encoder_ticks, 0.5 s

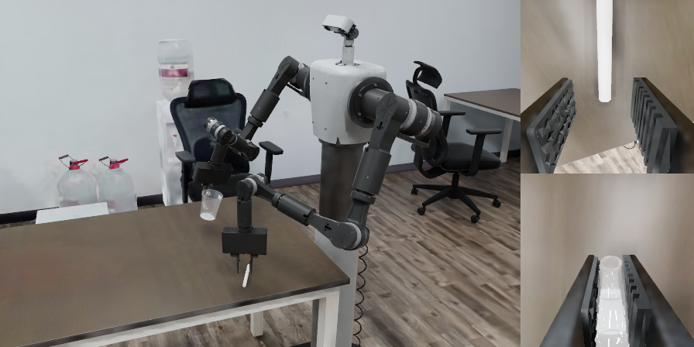R joints -57 88 53 -97 -2 122 117, 490 -215 147, 22 -31 -93, -98 -9 -20, 13. L joints -113 -80 144 -98 -25 103 58, 481 252 57, 0 0 -100, -90 43 0, 33. Camera 949 1675 939, -32 -88 -34, -94 34 0
1396,3046,2650,941,2028,3438,3383,13,761,1136,3685,933,1766,3225,2713,33

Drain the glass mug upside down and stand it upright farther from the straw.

1335,3066,2742,1029,2085,3414,3399,0,761,1136,3685,933,1766,3225,2713,33
